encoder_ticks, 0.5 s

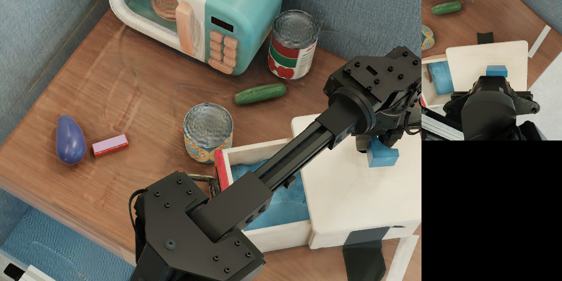R joints -15 25 -18 3 80 -54, 388 -102 144, 2 -1 -100, 59 -81 2, 15. Camera 4 -131 853, 36 23 -90, 54 -84 0
1873,2334,1842,2078,2956,1429,15

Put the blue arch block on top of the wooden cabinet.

1836,2371,1821,2083,2947,1339,0
